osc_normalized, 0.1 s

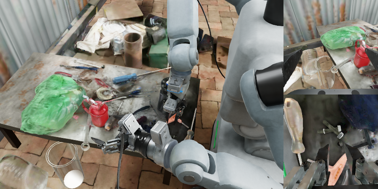R 240 105 60, 1 20 -98, 100 -8 -1, 27. L 421 331 246, 93 -26 -26, -27 -96 -4, 101. Camera 169 717 859, 21 -66 -72, -95 -31 0

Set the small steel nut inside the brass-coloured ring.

[0.002, 0.000, -0.020, 0.002, 0.004, -0.002, 0.49, 0.000, 0.000, 0.000, 0.000, 0.000, 0.000, -1.00]
